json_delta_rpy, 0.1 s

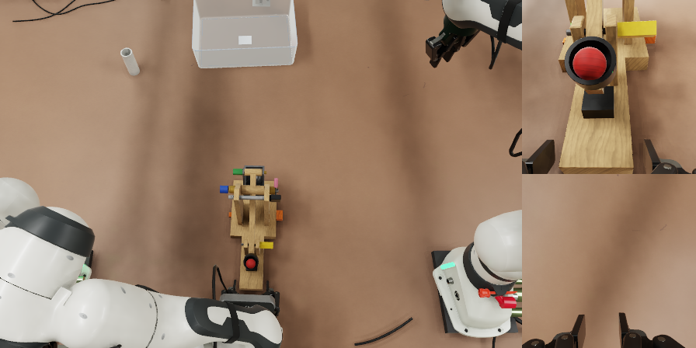R 445 -433 332, 0 0 -100, 44 -90 0, 35. L -25 23 20, 77 -2 -64, -4 -100 -1, 81. Camera -239 -15 1154, 42 1 -91, 0 -100 -1

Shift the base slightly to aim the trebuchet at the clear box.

{"left": {"grip": 0.86}}
